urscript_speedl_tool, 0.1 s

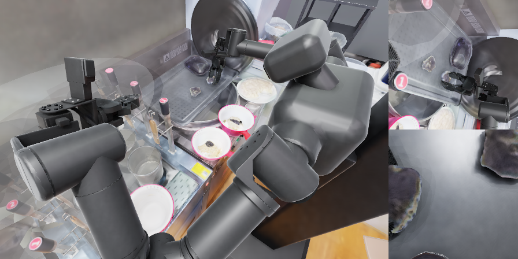R 115 693 982, -23 97 -8, -35 0 94, 57. L -174 353 408, 29 41 86, 95 -5 -30, 0. Camera 951, 0 77 63, 100 0 0

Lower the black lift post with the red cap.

speedl(in_tool([0.000, 0.000, 0.000, 0.00, 0.00, 0.00]), a=5) # right
rq_move(127) # right
speedl(in_tool([0.039, 0.081, 0.230, -0.34, -0.25, 0.33]), a=5) # left
rq_move(255) # left
